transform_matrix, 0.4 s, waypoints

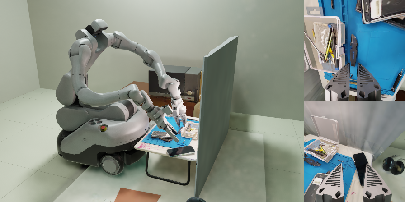R 609 -147 80, 62 19 -76, 32 -95 2, 90. L 574 153 19, 15 23 -96, -99 1 -15, 28. Camera 968 -1615 867, -31 88 -34, 94 34 0
right matrix: 0.717 0.317 0.620 0.609 0.252 -0.948 0.193 -0.147 0.650 0.017 -0.760 0.080; gripper: 0.090
left matrix: 0.026 -0.988 0.153 0.574 -0.972 0.011 0.235 0.153 -0.234 -0.155 -0.960 0.019; gripper: 0.028

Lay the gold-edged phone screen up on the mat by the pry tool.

right matrix: 0.717 0.316 0.621 0.609 0.252 -0.949 0.192 -0.147 0.650 0.019 -0.760 0.080; gripper: 0.091
left matrix: 0.029 -0.988 0.152 0.568 -0.971 0.008 0.237 0.156 -0.236 -0.154 -0.960 0.062; gripper: 0.029
